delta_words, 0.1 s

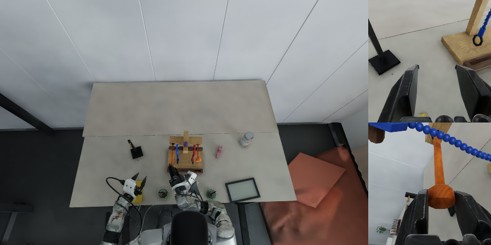R -55 920 217, -35 18 92, 42 91 -1, 24. L -199 972 182, 37 35 86, 92 -1 -39, 37. Camera 1104, 1 90 44, 100 -1 0

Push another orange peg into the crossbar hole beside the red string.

R right 1 away 3 tipright 1 close 4 L right 0 tipaway 0 open 1
